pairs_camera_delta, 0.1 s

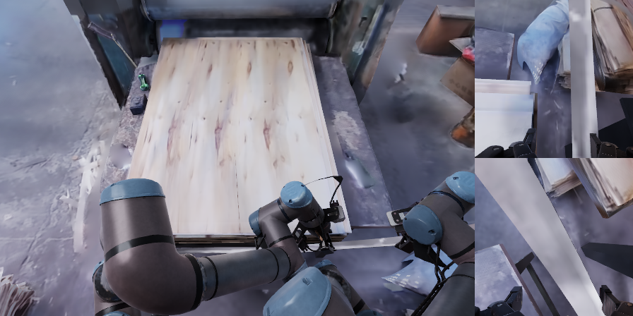R 521 247 827, 0 59 81, -49 70 -52, 87. L 317 284 886, 53 61 59, -6 73 -69, 60. Camera 1016, -1 -56 -83

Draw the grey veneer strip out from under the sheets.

R: grip=-39 | L: position x=+0 y=+1 z=-2 rotation rx=-0.1 ry=+0.0 rz=+0.0 grip=-40
